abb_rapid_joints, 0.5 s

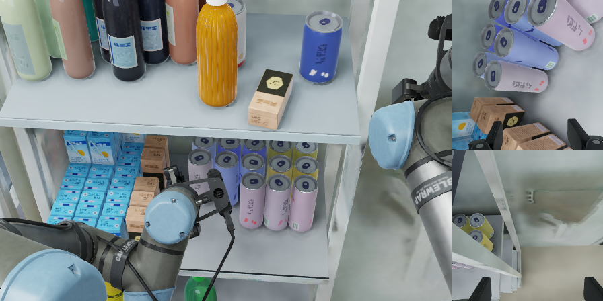R joints -73 -54 -111 -78 82 16, 375 -342 442, 50 -1 -87, -2 -100 0, 88. L joints -109 -80 -152 5 105 55, 377 82 175, 71 1 -70, -65 -36 -67, 67. Camera -419 -55 1145, 69 5 -72, 7 -100 0
T_ROB_R: MoveAbsJ [-73.1,-54.0,-110.7,-77.8,82.4,16.1], vmax, fine, tool0;
T_ROB_R: g_MoveTo 87.6;
T_ROB_L: MoveAbsJ [-108.5,-80.0,-151.7,5.5,105.1,55.5], vmax, fine, tool0;
T_ROB_L: g_MoveTo 66.7;

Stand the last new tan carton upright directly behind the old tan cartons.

T_ROB_L: MoveAbsJ [-113.3,-73.5,-148.4,-3.1,106.0,66.9], vmax, fine, tool0;
T_ROB_L: g_MoveTo 66.1;
